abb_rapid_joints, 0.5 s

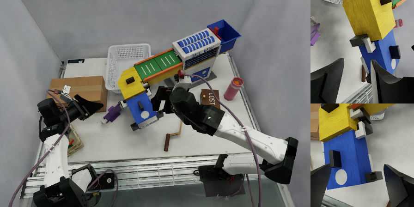R joints 55 68 67 -27 28 41, 257 -40 284, 84 36 -40, 19 -89 -41, 82. L joints 20 58 41 -14 59 -31, 281 244 224, 72 -65 -26, -19 -54 82, 43. Camera -141 10 932, 51 -3 -86, -7 -100 -1
T_ROB_R: MoveAbsJ [55.3,68.0,67.1,-26.5,28.4,40.8], vmax, fine, tool0;
T_ROB_R: g_MoveTo 82.5;
T_ROB_L: MoveAbsJ [20.2,57.8,41.3,-13.7,59.1,-31.2], vmax, fine, tool0;
T_ROB_L: g_MoveTo 42.5;

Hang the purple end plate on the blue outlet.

T_ROB_R: MoveAbsJ [39.2,56.6,52.4,-18.3,4.9,58.7], vmax, fine, tool0;
T_ROB_R: g_MoveTo 83.6;
T_ROB_L: MoveAbsJ [17.1,60.4,36.1,-4.7,56.6,-5.3], vmax, fine, tool0;
T_ROB_L: g_MoveTo 42.8;
